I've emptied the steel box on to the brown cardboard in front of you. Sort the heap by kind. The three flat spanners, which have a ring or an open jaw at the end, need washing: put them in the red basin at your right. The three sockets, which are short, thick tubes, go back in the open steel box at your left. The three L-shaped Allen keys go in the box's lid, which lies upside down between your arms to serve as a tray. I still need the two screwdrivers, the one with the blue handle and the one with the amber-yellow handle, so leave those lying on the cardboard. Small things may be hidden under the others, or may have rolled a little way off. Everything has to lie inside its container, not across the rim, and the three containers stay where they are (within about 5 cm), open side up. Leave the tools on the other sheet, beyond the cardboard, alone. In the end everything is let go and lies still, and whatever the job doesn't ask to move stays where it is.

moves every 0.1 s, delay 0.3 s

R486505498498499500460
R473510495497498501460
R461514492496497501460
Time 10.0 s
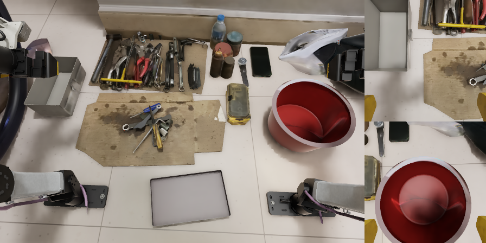C563 R603608337504586550600498496095 L399609345503588547600497499094

R459514490496498501480
R461512490497500500490
R474508493
R475509493497503500500
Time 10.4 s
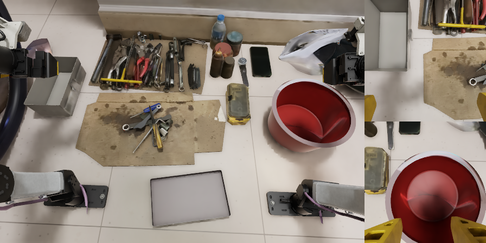C563 R591612336499589546600499503036 L399609345503588547600497499094

R472510493497503500500
R463513491496500500500
R473512493497501500500
R474513494497503500500
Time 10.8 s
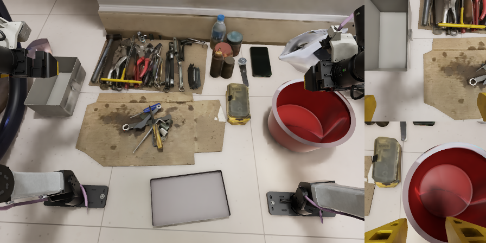C563 R580615334498590543600500506036 L399609345503588547600497499094

R472514495496503500500
R462516494495501500500
R472514497496502500500
R473514497496502499500
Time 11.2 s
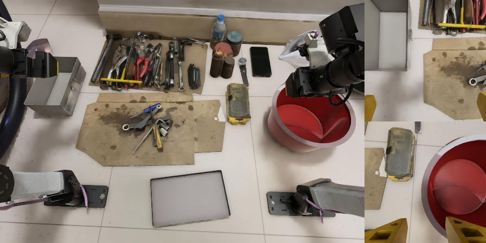C563 R569618331496592539600501509036 L399609345503588547600497499094

R471514496497502499500
R462516495496500499500
R471513497
R471512498498502500500
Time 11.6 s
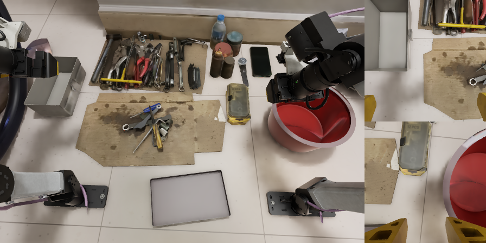C563 R559622329495594534599502512036 L399609345503588547600497499094

R469511497498501500500
R461513495497500500500
R469510498
R468508499499501501500
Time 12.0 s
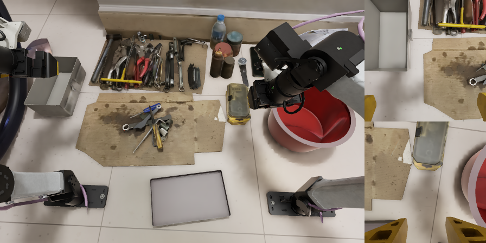C563 R548627327494596529599502514036 L399609345503588547600497499094

R466506498499500501500
R458508497498499501500
R467508498
R468509497497500501500
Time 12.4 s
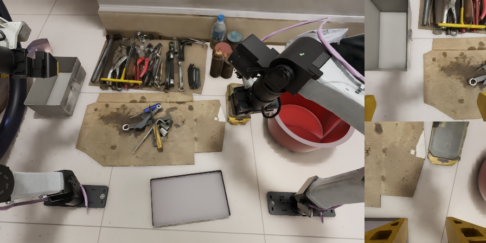C563 R537631325494597524599502516036 L399609345503588547600497499094

R466509495497499501500
R457510493496498502500
R466510492496498501500
R466511492496499501500
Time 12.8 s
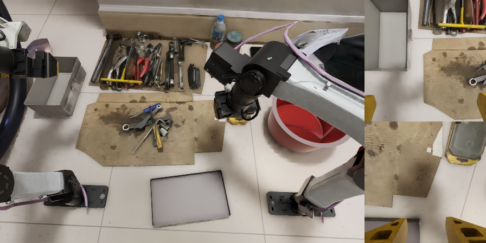C563 R526635325494597522598502518036 L399609345503588547600497499094

R465511493495499501500
R458512492495498501500
R467512491495498500500
R469513490495498499500
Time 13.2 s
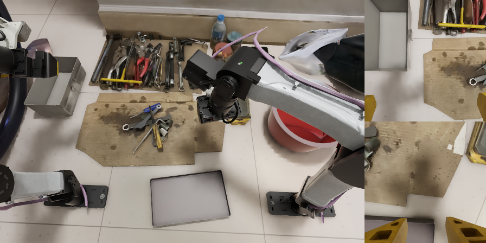C563 R515638323493598518598504521036 L399609345503588547600497499094

R468513490495498499500
R462515490494498499500
R472515489494498498500
R474518487493498497500
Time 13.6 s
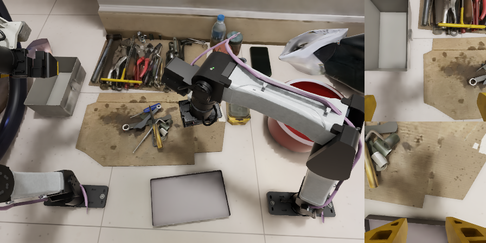C563 R503642322491599514597506523036 L399609345503588547600497499094

R474519487493498497500
R466521487493497498500
R475519487494497497500
R479522487494497496500
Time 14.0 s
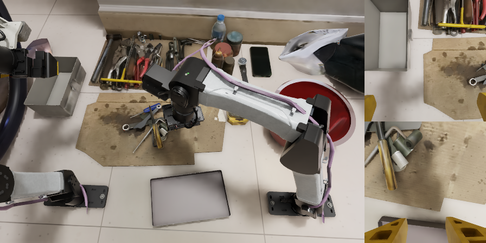C563 R492647320490599509597507525036 L399609345503588547600497499094

R483521488494498496500
R482522490494498496500
R485523489494498496500
R490520488495498496500
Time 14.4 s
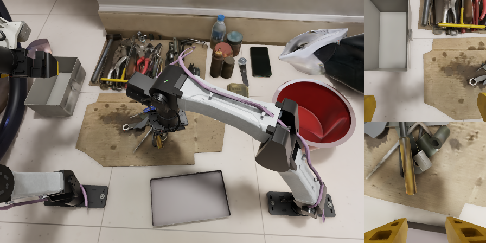C563 R482653319490599505596509528036 L399609345503588547600497499094

R496517489496499496500
R498514491497499497500
R498513492497499497500
R498515493497499497500
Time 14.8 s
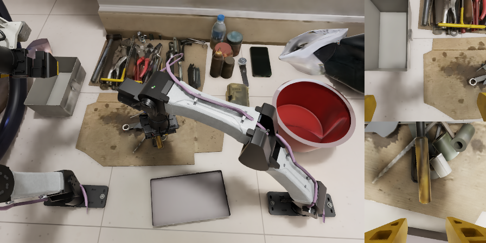C563 R477658317490599502595509529036 L399609345503588547600497499094

R497517493497499497500
R496517494497499497500
R496516494498499498500
R497513494
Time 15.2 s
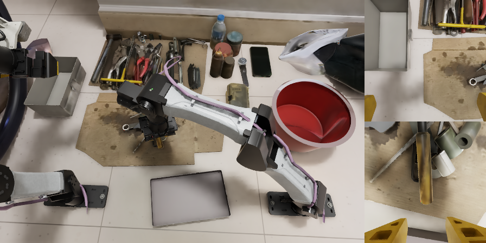C563 R477661317491600500595508529036 L399609345503588547600497499094

R498509494
R500508493498499498500
R501507494498499497500
R501507494498499497500
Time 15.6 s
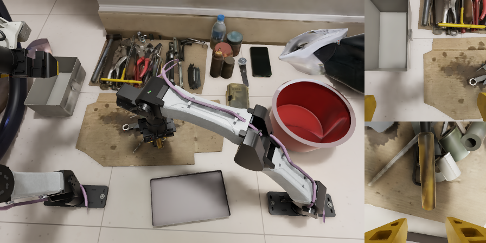C563 R475663317491600500595509529036 L399609345503588547600497499094

R501507494498499497500
R502506494498499497500
R502503495
R502500498
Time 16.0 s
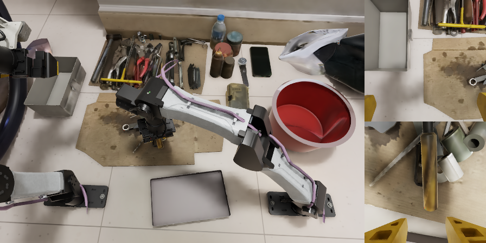C563 R475664317491600500595509529036 L399609345503588547600497499094

hold
hold
hold
hold
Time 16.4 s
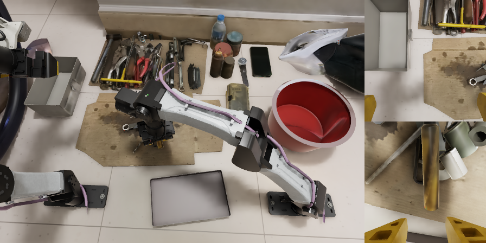C563 R475664315493600498595508530036 L399609345503588547600497499094

hold
R501511501
R502521502
R503527501
R497521503501500503500
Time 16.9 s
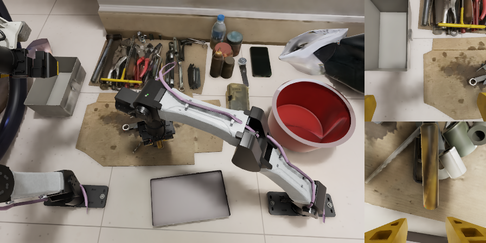C563 R475665315493600498595507530036 L399609345503588547600497499094

R491509506503500506500
R490505506503500507500
R492503505503500506500
R495502504502500504500
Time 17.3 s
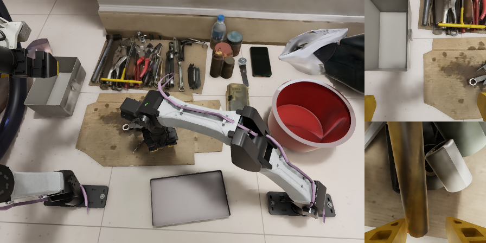C563 R478676314499600495595503530036 L399609345503588547600497499094

R495496504502500504500
R495494503502500504500
R497494503502500503500
R498494502502500503500
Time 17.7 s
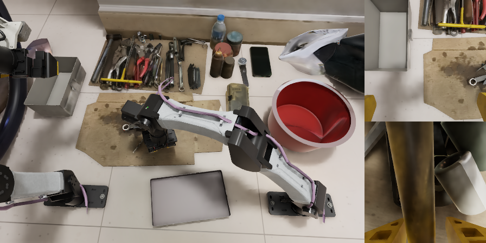C563 R477679315497600496595504530036 L399609345503588547600497499094

R499494502501500503500
R499494502
R498491502502500503464
R497489503502500503464
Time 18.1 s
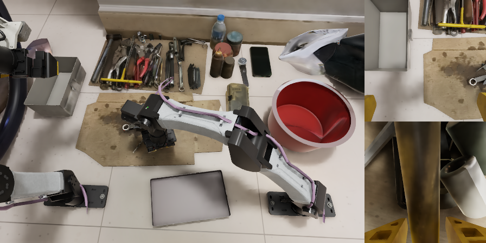C563 R476680315496600497595505530036 L399609345503588547600497499094

R498489502502500503483
R498491502501500502483
R499494502501500501483
R500492502
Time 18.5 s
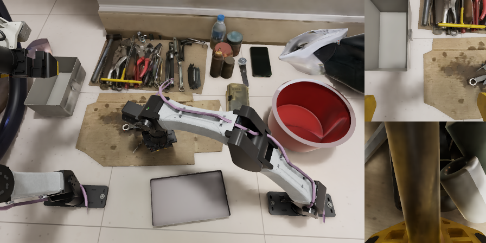C563 R476679315495600497595506530018 L399609345503588547600497499094

R500487501
R500476501
R500468501
R503476500
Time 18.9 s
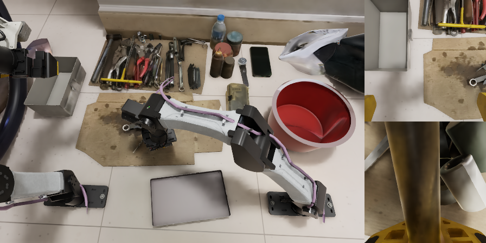C563 R475677315493600498595507530018 L399609345503588547600497499094

R506489499499500497490
R509504497498500495490
R508506497498500495490
R505506498499500496490
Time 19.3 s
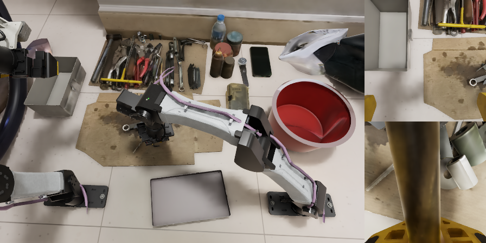C563 R473668316489599500595510530018 L399609345503588547600497499094

R504506499499500497490
R503505500
R501505501
R501505501
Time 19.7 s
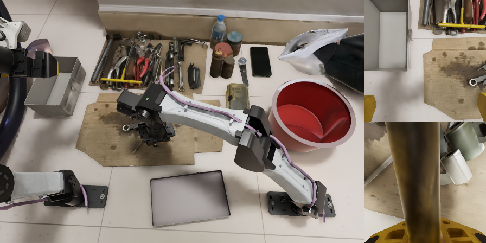C563 R475668315492600499595508530018 L399609345503588547600497499094

R500505500
R500506500
R500506500
R500506501
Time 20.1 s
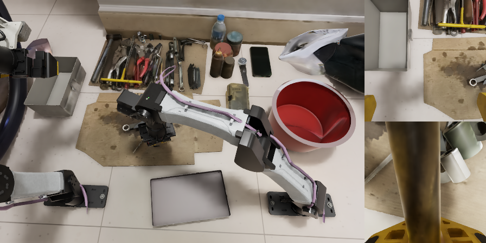C563 R475667315492600498595508530018 L399609345503588547600497499094

R500505501
R500502500
hold
hold
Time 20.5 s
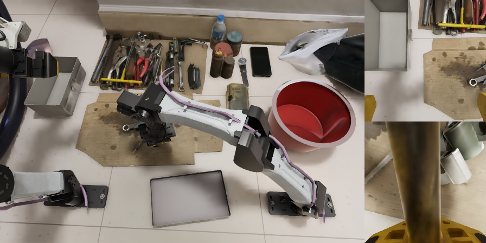C563 R475669315493600498595507530018 L399609345503588547600497499094

hold
R508502501498508499490
R516505501496516498490
R523507500495523498490
R523500503495527500490
R517490505496529505490
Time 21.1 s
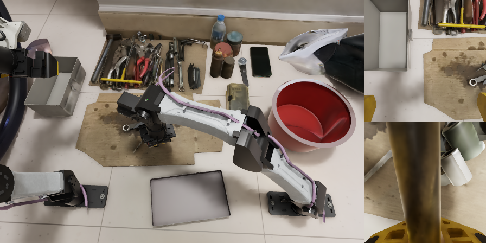C563 R477672314497600496596504527018 L399609345503588547600497499094

R514490505495530506490
R513495502495528506490
R509498501495525505490
R506497500496522506490
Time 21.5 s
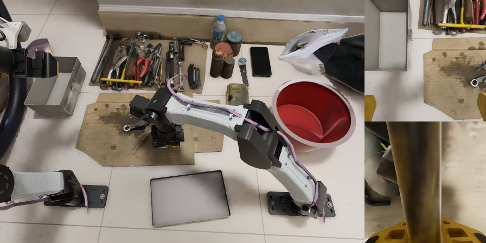C563 R486676315500600492600500501018 L399609345503588547600497499094

R499491500498515506490
R498490500498511506490
R497490500499509506490
R500493499499508506490
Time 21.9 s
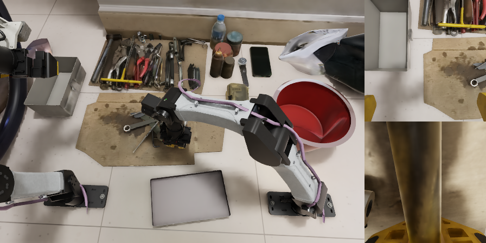C563 R491680316499599488598498481018 L399609345503588547600497499094

R502494499499507505490
R501494500499507505490
R501495500499506504490
R501495500499505503490
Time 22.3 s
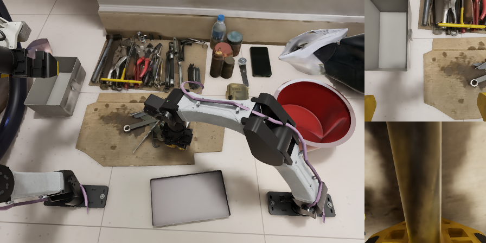C563 R491681316496599487597500475018 L399609345503588547600497499094

R501495500499504503490
R502495499499503502490
R502495499499503502490
R502495499499503502490
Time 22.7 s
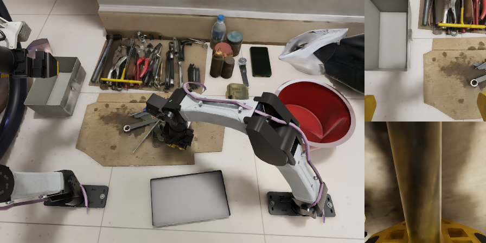C563 R491681316495599487596502472018 L399609345503588547600497499094

R501495499499502502490
R501495499
R500495499
R500496499
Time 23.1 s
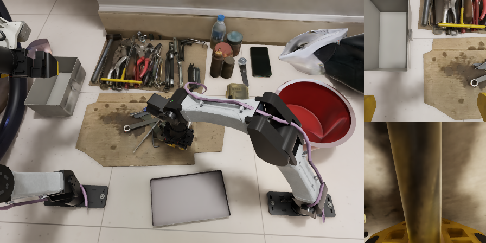C563 R491681316493599487595503470018 L399609345503588547600497499094

R500496499
R500497499
R500498500
hold
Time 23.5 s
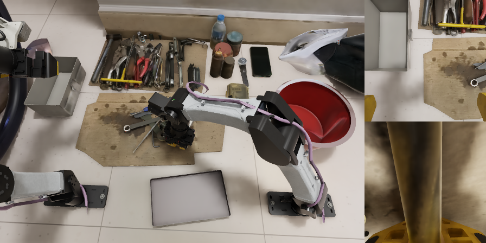C563 R491681316492599486595503469018 L399609345503588547600497499094

hold
hold
R500500500500500499514 L511506497499502500460
R500500500500500499514 L523513493499503500460
R501490500500497499512 L533518490499505500470
